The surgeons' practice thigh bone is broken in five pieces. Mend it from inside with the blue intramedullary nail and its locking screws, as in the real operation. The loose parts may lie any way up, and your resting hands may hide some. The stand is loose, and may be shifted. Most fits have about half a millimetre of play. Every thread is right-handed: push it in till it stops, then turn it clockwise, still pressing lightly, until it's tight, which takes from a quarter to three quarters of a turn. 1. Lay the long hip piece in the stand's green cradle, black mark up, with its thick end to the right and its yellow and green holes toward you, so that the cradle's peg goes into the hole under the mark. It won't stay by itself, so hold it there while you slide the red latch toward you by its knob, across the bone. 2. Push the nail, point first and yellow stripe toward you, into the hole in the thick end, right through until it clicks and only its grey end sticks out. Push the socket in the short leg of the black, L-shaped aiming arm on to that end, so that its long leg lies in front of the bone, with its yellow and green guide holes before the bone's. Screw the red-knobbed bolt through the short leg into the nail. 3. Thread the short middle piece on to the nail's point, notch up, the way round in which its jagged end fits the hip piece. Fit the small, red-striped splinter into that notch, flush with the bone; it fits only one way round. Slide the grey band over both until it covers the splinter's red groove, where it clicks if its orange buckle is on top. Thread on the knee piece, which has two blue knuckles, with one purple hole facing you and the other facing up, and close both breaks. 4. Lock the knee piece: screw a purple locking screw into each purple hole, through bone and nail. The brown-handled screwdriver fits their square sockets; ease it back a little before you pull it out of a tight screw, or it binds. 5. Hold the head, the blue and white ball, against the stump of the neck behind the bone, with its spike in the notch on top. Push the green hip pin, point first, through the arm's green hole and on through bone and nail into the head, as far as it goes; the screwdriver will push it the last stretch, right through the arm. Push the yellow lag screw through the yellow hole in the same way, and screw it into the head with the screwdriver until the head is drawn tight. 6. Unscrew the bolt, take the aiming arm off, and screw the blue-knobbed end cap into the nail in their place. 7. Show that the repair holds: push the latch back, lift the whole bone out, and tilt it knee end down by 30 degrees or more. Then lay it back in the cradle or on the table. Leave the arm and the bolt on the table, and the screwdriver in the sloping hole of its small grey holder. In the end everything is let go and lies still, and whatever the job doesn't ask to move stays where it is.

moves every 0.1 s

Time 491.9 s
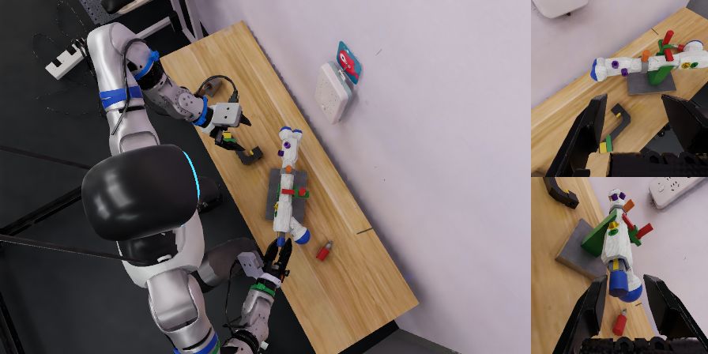C575 R512740277536521591563423493040e480697210 L489717335576563485479502402060e433650352

R500500500500500500460
R500500500500500500460
R502498500501501500475
R503496500502501499482
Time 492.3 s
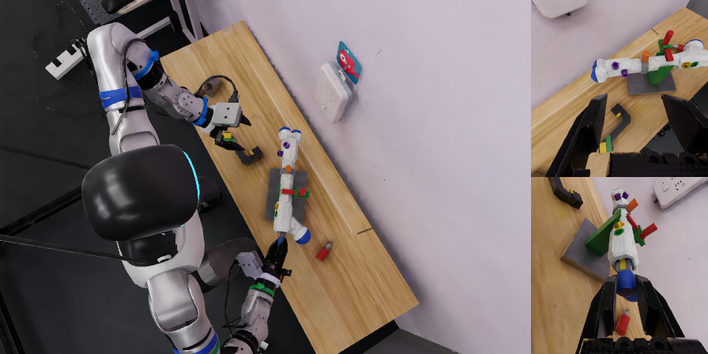C575 R511741277535523591564423495019e480697210 L489717335576563485479502402060e433650352

R503496500502501499482
R503497500502501499482
R502496501503501516490
R501496502504500533490
R502496501505500545490
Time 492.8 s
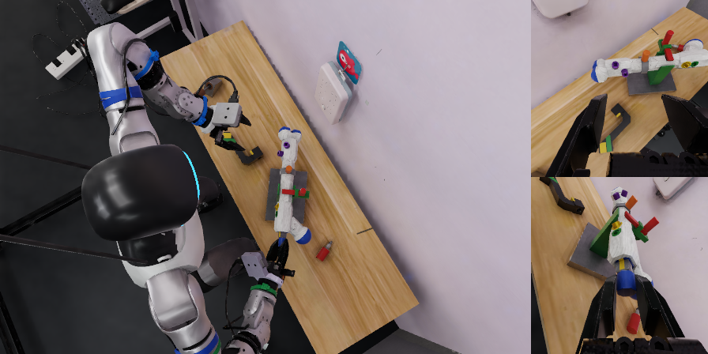C575 R512742276530529591579440493019e482696210 L489717335576563485479502402060e433650352

R501495502507500548490
R499494503509500549490
R498494504509500549490
R498494504508500549490
